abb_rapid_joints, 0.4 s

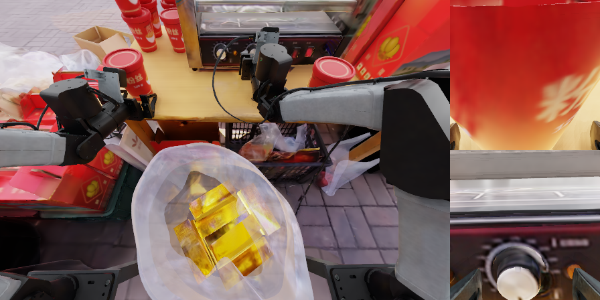R joints 28 136 94 42 29 0, 615 -112 78, 100 -1 1, -1 -100 0, 66. L joints -10 106 46 44 1 0, 494 262 19, 95 -18 -27, -18 -98 1, 98. Camera 109 -1 344, 49 -1 -87, -2 -100 1
T_ROB_R: MoveAbsJ [28.5,136.2,94.4,42.4,28.9,0.0], vmax, fine, tool0;
T_ROB_R: g_MoveTo 66.2;
T_ROB_L: MoveAbsJ [-10.0,105.7,46.3,44.0,0.8,-0.3], vmax, fine, tool0;
T_ROB_L: g_MoveTo 97.7;

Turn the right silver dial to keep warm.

T_ROB_R: MoveAbsJ [28.0,138.3,97.6,39.8,26.7,41.8], vmax, fine, tool0;
T_ROB_R: g_MoveTo 65.9;
T_ROB_L: MoveAbsJ [-9.6,84.2,30.8,44.0,0.5,-0.1], vmax, fine, tool0;
T_ROB_L: g_MoveTo 98.2;
